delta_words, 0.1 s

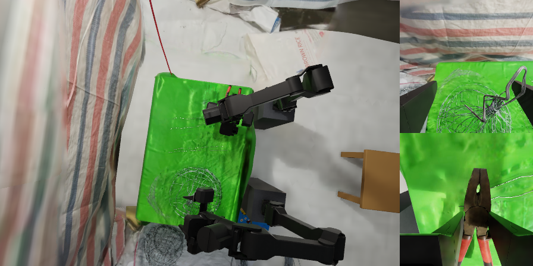R 116 971 132, 2 100 0, -97 2 23, 23. L -50 745 -203, -75 65 13, 15 -2 99, 86. Camera 1024, 0 100 6, 100 0 0

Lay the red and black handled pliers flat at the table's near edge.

R right 34 down 9 near 11 ccw 16 close 23 L right 0
